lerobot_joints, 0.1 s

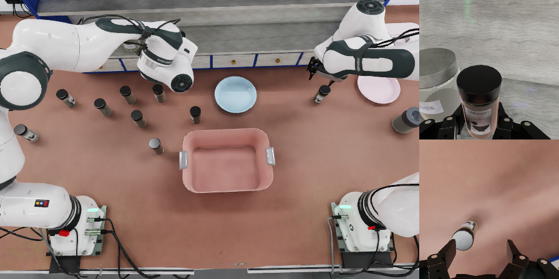R joints 30 0 -15 -137 0 138 -142, 479 -405 164, -1 -2 -100, 40 92 -2, 72. L joints -3 38 -40 -108 113 121 -128, 665 173 171, 87 17 -47, 20 -98 1, 43. Camera -88 27 1045, 35 0 -94, -1 -100 -1
{"right_j1.pos": 29.5, "right_j2.pos": 0.1, "right_j3.pos": -15.1, "right_j4.pos": -137.1, "right_j5.pos": -0.4, "right_j6.pos": 137.7, "right_j7.pos": -141.8, "right_grip.pos": 81, "left_j1.pos": -3.0, "left_j2.pos": 38.0, "left_j3.pos": -40.3, "left_j4.pos": -108.4, "left_j5.pos": 112.9, "left_j6.pos": 120.7, "left_j7.pos": -127.6, "left_grip.pos": 49}

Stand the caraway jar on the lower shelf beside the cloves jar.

{"right_j1.pos": 27.6, "right_j2.pos": 1.2, "right_j3.pos": -17.0, "right_j4.pos": -139.8, "right_j5.pos": 1.0, "right_j6.pos": 142.0, "right_j7.pos": -148.7, "right_grip.pos": 81, "left_j1.pos": -3.5, "left_j2.pos": 40.3, "left_j3.pos": -39.7, "left_j4.pos": -106.1, "left_j5.pos": 115.9, "left_j6.pos": 121.8, "left_j7.pos": -126.1, "left_grip.pos": 4}
